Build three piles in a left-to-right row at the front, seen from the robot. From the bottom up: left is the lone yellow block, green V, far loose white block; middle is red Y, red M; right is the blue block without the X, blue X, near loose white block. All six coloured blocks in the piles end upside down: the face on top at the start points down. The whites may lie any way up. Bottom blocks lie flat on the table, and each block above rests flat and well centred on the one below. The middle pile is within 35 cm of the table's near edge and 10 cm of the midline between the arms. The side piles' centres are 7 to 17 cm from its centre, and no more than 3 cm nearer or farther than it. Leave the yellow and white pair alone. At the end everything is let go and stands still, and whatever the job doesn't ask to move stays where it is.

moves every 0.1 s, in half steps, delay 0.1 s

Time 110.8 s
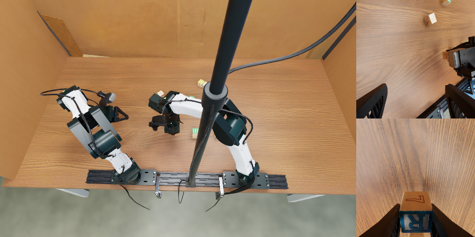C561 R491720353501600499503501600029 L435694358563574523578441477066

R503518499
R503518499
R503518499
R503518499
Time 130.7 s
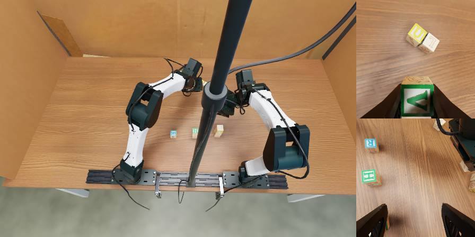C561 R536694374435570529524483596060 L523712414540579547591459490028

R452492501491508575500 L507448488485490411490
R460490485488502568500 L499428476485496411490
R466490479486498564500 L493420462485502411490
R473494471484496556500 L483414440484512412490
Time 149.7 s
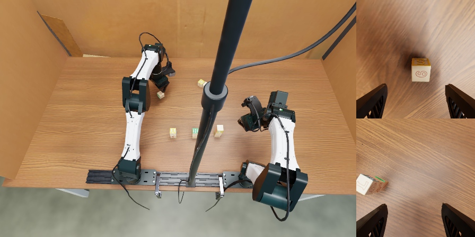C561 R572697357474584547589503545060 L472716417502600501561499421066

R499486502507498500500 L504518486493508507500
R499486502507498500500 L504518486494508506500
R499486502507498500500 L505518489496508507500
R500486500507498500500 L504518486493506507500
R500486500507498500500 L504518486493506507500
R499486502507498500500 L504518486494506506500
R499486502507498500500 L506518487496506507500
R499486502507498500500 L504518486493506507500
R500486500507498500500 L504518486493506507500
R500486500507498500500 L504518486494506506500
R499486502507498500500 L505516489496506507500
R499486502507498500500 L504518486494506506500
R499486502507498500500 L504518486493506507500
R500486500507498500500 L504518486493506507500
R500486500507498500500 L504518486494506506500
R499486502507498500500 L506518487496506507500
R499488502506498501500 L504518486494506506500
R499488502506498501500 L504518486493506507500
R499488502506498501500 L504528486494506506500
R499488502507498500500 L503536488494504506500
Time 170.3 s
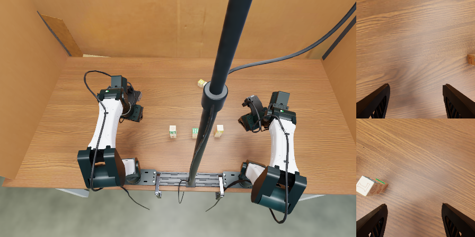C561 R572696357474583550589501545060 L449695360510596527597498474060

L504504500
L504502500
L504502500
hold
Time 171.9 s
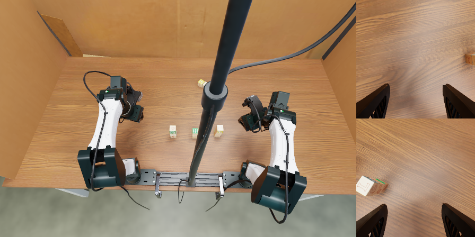C561 R572696357474583550589501545060 L449695360512596527596496472060

done
